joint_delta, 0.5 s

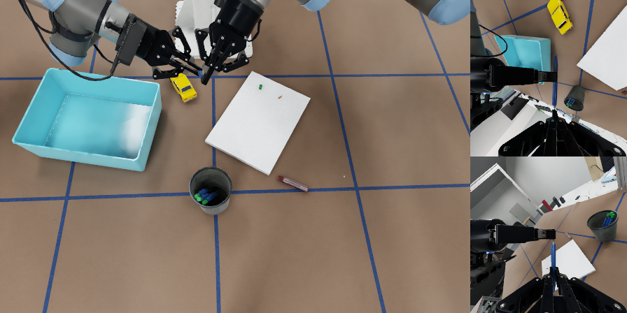R joints 26 -72 104 -17 101 61, 362 -46 228, 21 84 -49, 55 -52 -65, 9. L joints -20 -125 -112 -119 -75 106, 428 -23 278, 57 -51 -65, 21 85 -49, 0. Camera 847 -9 802, -41 7 -91, 6 100 5

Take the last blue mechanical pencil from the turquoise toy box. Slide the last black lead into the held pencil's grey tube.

R500500500500500500491 L500500500500500500520
